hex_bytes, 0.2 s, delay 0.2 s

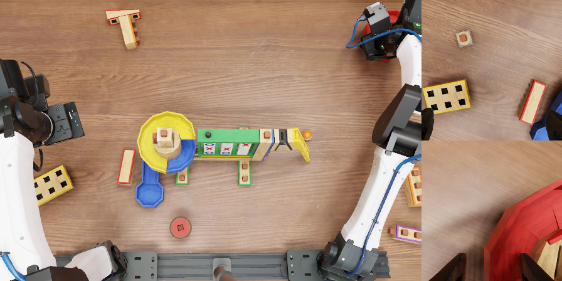R 464 872 579, -3 85 52, 89 -21 39, 41. L -306 689 244, -9 95 29, 95 -1 31, 84. Camera 910, 2 95 31, 100 -2 0

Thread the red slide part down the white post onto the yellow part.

7F57EC807800800800FFF80080080080080080015D
